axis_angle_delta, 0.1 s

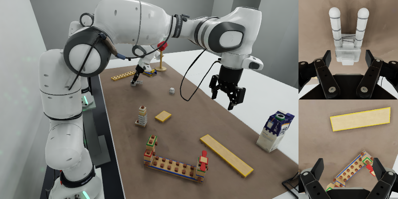R 608 -477 278, -1 0 -100, 7 -100 0, 87. L 428 356 38, -46 19 -87, -38 -92 0, 70. Camera 146 -903 647, 28 80 -53, 95 -33 0

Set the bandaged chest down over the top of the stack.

right position: 0.0 0.0 0.0; gripper: 8.8
left position: 0.1 -0.2 -0.3; rotation: -0.05 0.79 -0.62 0.1
